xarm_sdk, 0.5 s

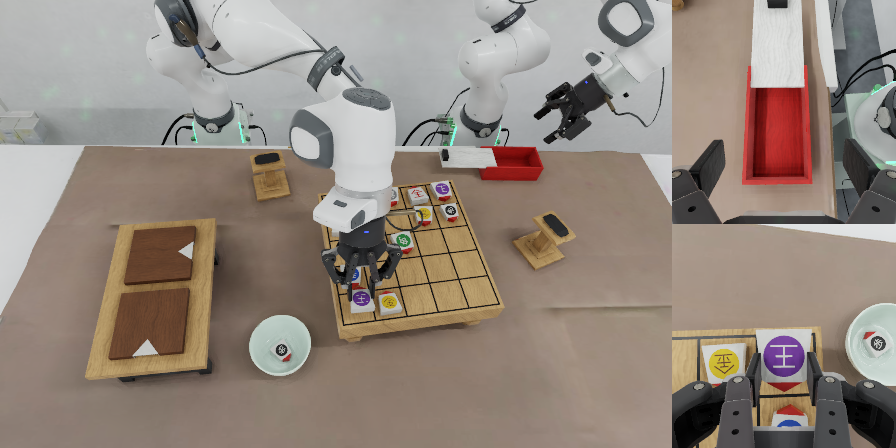R 698 2 180, 42 3 -90, 11 -99 2, 37. L 219 474 138, 0 -55 -84, -100 1 0, 87. Camera 1052 -54 873, -59 1 -81, 0 100 2
right.set_servo_cartesian([697.6, 1.9, 179.5, 178.4, -25.1, 7.2])
right.set_gripper_position(358)
left.set_servo_cartesian([218.6, 473.7, 138.1, -179.8, -33.1, -90.5])
left.set_gripper_position(841)

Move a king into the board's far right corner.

right.set_servo_cartesian([691.7, -3.2, 156.0, 180.1, -23.9, 8.6])
right.set_gripper_position(3)
left.set_servo_cartesian([218.7, 473.8, 138.0, -179.8, -33.1, -90.5])
left.set_gripper_position(850)
